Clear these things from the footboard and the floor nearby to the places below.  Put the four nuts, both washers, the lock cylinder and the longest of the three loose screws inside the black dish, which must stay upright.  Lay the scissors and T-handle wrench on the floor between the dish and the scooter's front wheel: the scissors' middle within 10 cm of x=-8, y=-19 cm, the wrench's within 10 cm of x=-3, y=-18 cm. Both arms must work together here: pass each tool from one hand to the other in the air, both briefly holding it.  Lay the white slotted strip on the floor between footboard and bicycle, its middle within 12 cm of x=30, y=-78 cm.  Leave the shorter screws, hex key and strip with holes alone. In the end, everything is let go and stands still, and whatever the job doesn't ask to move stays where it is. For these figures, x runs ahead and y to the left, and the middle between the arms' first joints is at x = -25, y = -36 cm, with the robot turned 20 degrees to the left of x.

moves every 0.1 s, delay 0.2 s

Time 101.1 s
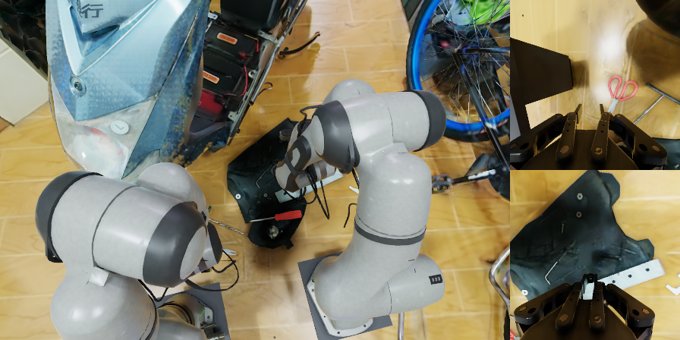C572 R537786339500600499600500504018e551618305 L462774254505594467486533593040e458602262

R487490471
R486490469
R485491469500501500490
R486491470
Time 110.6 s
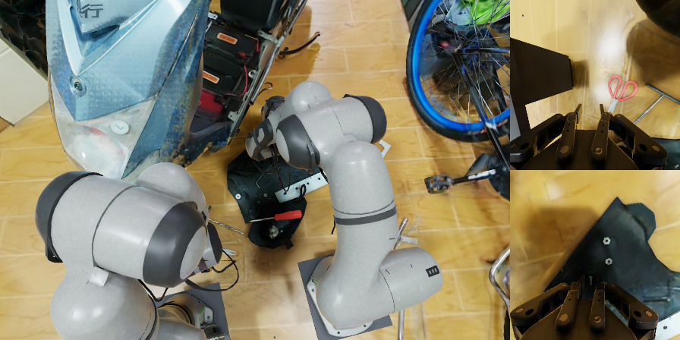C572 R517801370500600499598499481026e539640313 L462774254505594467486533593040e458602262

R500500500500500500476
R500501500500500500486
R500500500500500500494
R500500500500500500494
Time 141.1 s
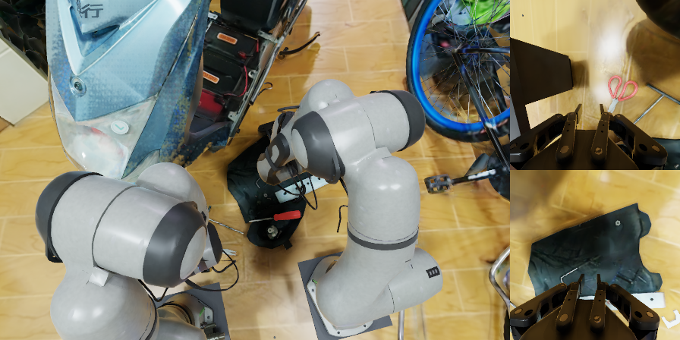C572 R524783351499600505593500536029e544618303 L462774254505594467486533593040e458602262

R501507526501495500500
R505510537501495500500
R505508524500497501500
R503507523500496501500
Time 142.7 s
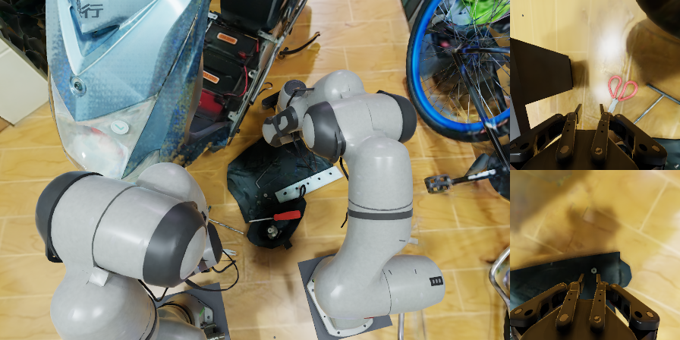C572 R528793386497600508586499551029e552638316 L462774254505594467486533593040e458602262

R501504508500499501500
R501503504
R501501502
R499500501
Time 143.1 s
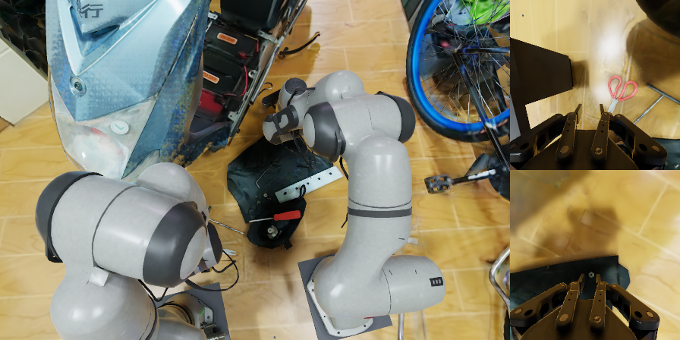C572 R529795388497600508586499551029e553640317 L462774254505594467486533593040e458602262

hold
hold
hold
hold
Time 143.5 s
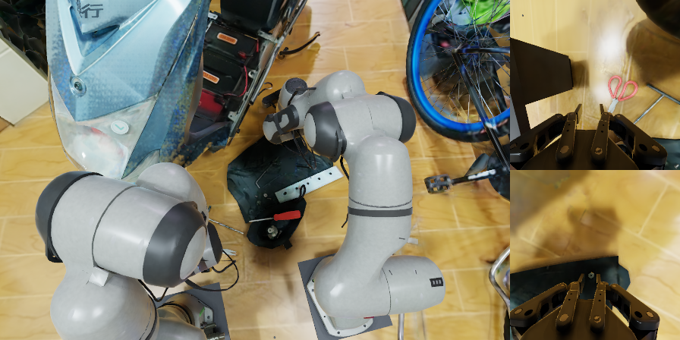C572 R529795389496600508586499552029e553640317 L462774254505594467486533593040e458602262

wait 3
R500503500
R500506500
R500507500
R500506500
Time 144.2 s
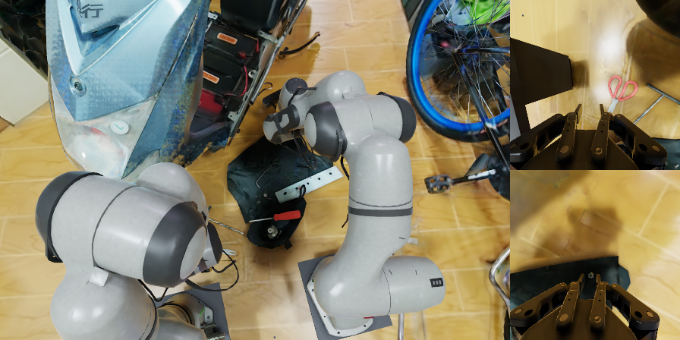C572 R529796389496600508586499552029e553641317 L462774254505594467486533593040e458602262

R500506500
R500505500
R500506501
R500506501
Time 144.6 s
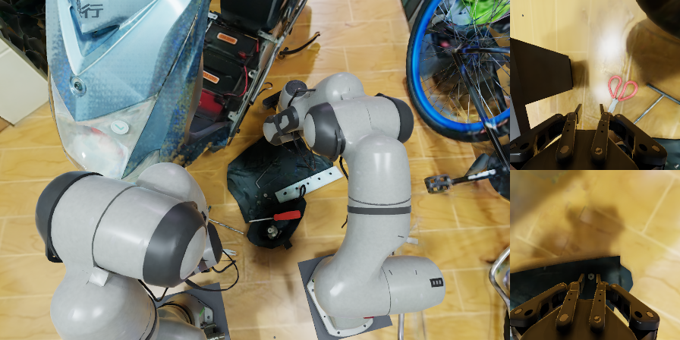C572 R529798388496600507586500552029e553643318 L462774254505594467486533593040e458602262

R500506501
R500506501
R501506501
R501506501
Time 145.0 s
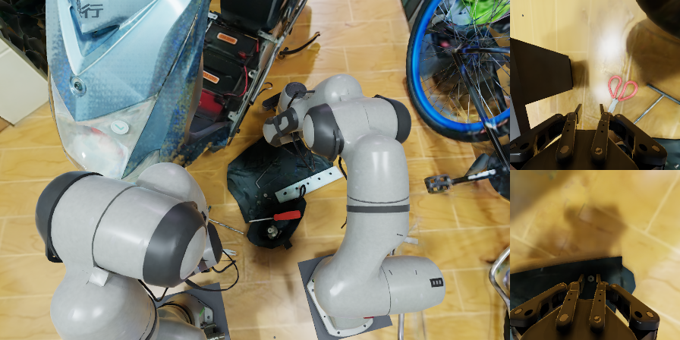C572 R528801388496600507586500551029e553645318 L462774254505594467486533593040e458602262

R501504501
R500500500
hold
hold
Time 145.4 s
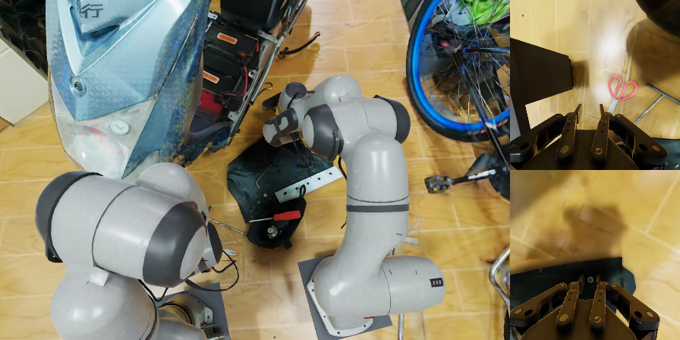C572 R528801389496600508586500552029e553646319 L462774254505594467486533593040e458602262

hold
hold
hold
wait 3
R500500500500500500470
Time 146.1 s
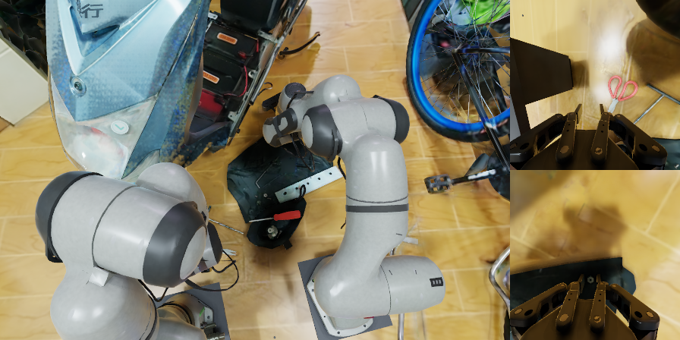C572 R528801389496600508586500552029e553646318 L462774254505594467486533593040e458602262

R500500500500500500470
R500500500500500501473
R499501500499500501482
R499501500499500501488
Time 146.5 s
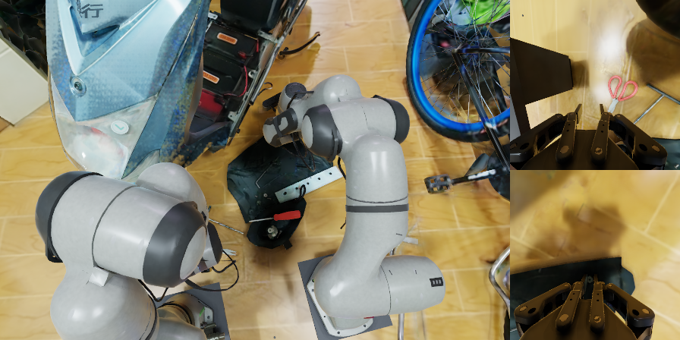C572 R529801389496600508586499551015e553646318 L462774254505594467486533593040e458602262

R499501500500500500488
R499501500500500500488
hold
hold
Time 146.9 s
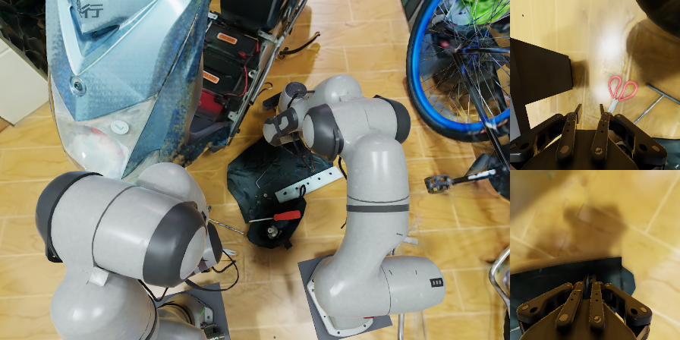C572 R528801389495600507586500551012e553646318 L462774254505594467486533593040e458602262

hold
R500484495500501500490
R500467491499502500490
R499464479499504500490
R499475469498505499490
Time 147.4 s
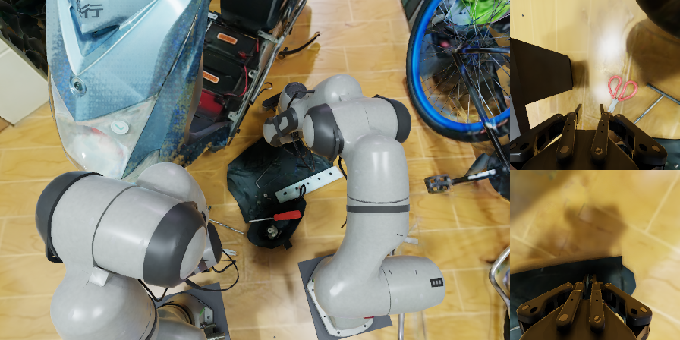C572 R528798387495600507586500551012e553643318 L462774254505594467486533593040e458602262

R498489465499505499490
R498489468500505499490
R499487468500505499490
R500489466500505499490
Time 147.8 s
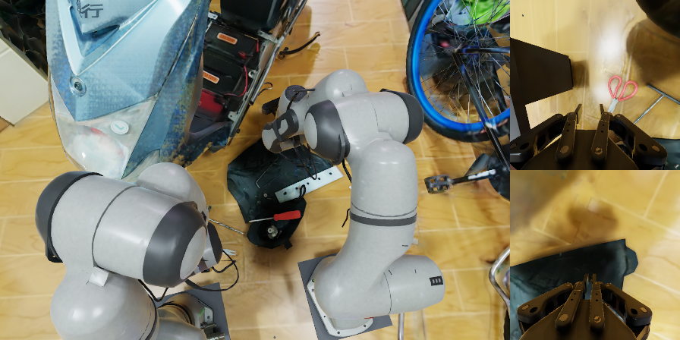C572 R527790375497600505589501545012e551631313 L462774254505594467486533593040e458602262

R499490466500505500490
R499489467499505500490
R500489467499505500490
R499490467499505499490
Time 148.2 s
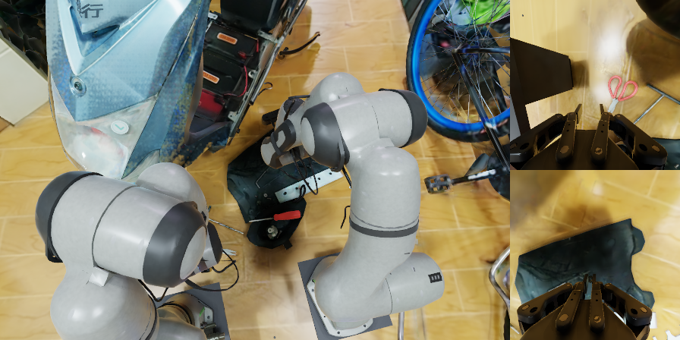C572 R527786361497600504593501538012e548623308 L462774254505594467486533593040e458602262

R498490466500505499490
R498489467500505499490
R499489466499505500490
R499490467499505500490
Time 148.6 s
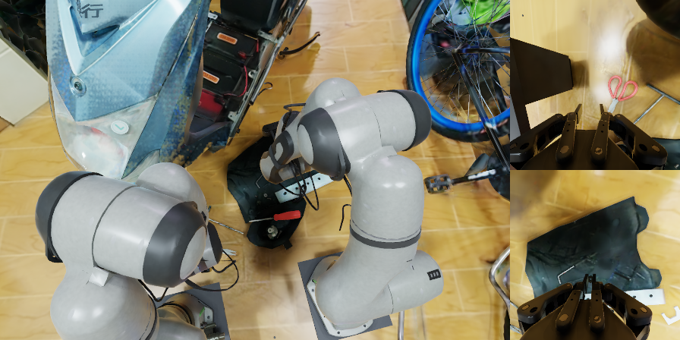C572 R526783346499600502595501531012e546617303 L462774254505594467486533593040e458602262

R498490467499505500490
R497490466500505499490
R497490466500505499490
R498491467499505499490
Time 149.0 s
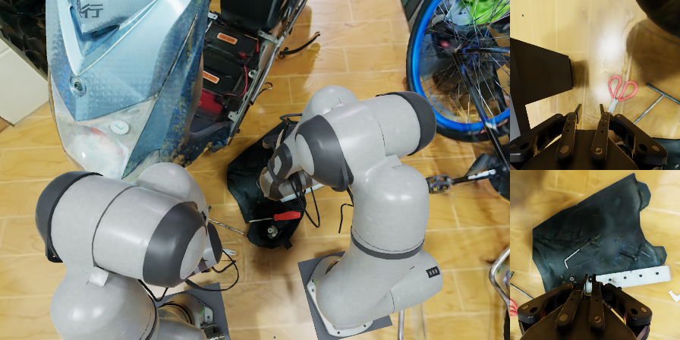C572 R526779332499600500597501524012e544611297 L462774254505594467486533593040e458602262

R499493466499505500490
R498493467499505500490
R498494465500505500490
R496495466500505500490
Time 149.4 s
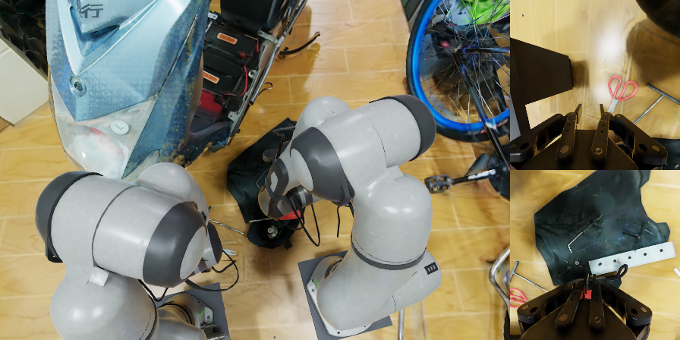C572 R525777317500600498599500517012e541607292 L462774254505594467486533593040e458602262

R497497466499505500490
R498498468499505500490
R498498469499505500490
R497498467500505500490
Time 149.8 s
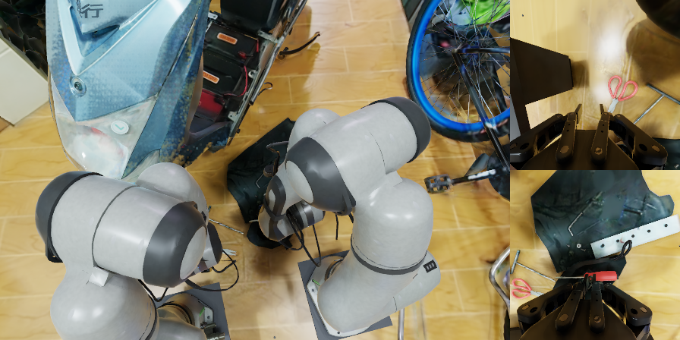C572 R525776302501600497600500509012e538606289 L462774254505594467486533593040e458602262

R497499475500504500490
R497508477500503500490
R497516475499504500490
R498515480
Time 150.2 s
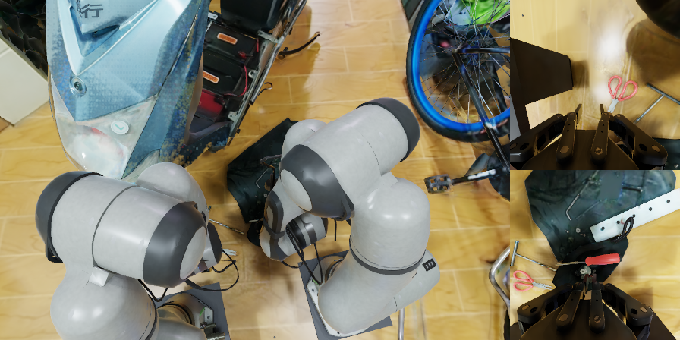C572 R524776290501600495600499503012e535607289 L462774254505594467486533593040e458602262

R498519491
R498523500
R499528500
R499516501
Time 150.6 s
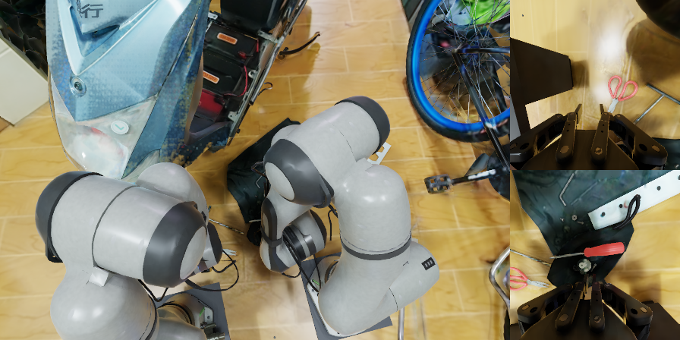C572 R524783283501600494600499500012e530616295 L462774254505594467486533593040e458602262

R498509502
R498509503
R499513502
R499512503
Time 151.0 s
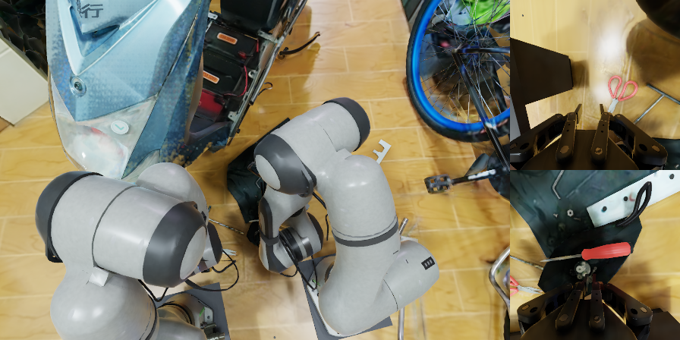C572 R524790283501600495600499500012e526626301 L462774254505594467486533593040e458602262

R499507503
R499506503
R499507502
R499508502
